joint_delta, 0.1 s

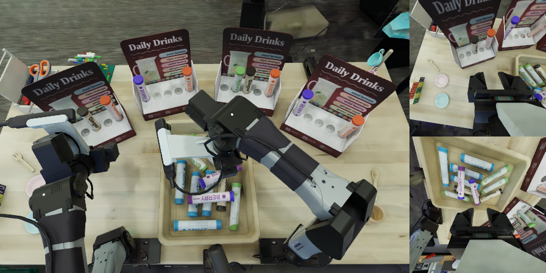R joints 45 96 95 -84 3 -60, 235 -38 176, 10 3 -99, 96 25 11, 44. L joints 21 49 46 -43 9 9, 268 318 184, 70 10 -71, 14 -99 0, 49. Camera -13 3 844, 43 1 -90, 0 -100 -2

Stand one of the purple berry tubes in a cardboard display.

R540550528455510453499 L500501501500499500501
